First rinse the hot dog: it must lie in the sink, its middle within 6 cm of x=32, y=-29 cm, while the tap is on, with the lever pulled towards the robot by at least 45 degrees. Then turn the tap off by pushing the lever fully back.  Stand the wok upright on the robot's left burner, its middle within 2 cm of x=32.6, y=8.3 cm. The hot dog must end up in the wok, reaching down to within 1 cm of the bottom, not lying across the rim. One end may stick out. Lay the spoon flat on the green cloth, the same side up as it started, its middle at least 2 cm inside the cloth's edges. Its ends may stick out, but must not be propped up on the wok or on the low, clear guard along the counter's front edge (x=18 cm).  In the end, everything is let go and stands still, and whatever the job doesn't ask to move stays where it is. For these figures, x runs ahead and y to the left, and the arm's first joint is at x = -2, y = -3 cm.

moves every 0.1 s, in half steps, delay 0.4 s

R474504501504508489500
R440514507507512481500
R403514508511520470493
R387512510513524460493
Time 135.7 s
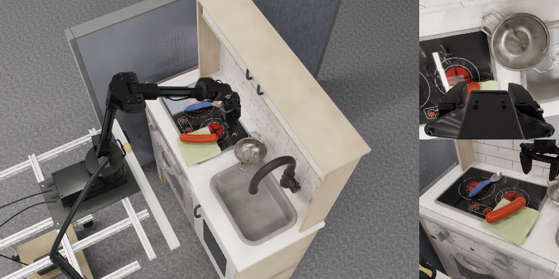C560 R509796433506600493468509594056

R375512514514520458492
R374512516514518458495
R408526516509508471500
R449540517505498482500
R475536510500496494500
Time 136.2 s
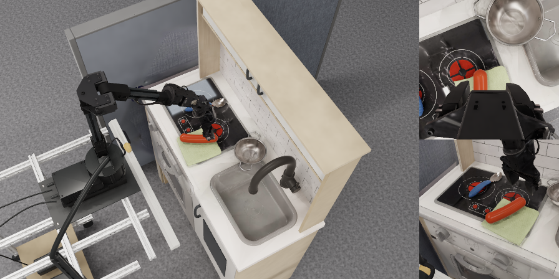C560 R495798433534594498494504600049

R482528502494492504500
R490516498494496504500
R491512496494498504500
R488510498494498504500
R488510498497498503500
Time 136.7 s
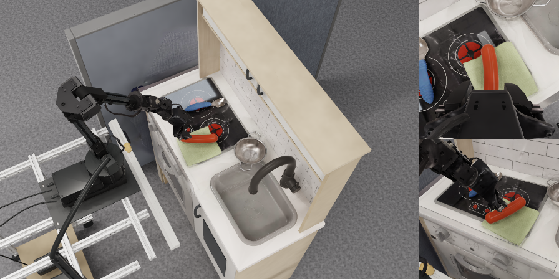C560 R481802435554584502504495600046

R490510498497496503500
R491508496494496504500
R490508498494498504500
R491508496495498502500
R491510496
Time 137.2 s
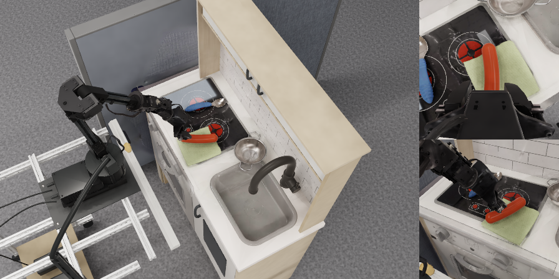C560 R481802436554584502504495600046

R490510498496496505500
R489510496496498505500
R491508496
R491508496495498502500
R491508496495498502500
R489510496494498504500
R489510496496498505500
R490508498496498505500
R491508496494498504500
R491510496495498502500
R491510496495496502500
R491508496494496504500
R489508496496498505500
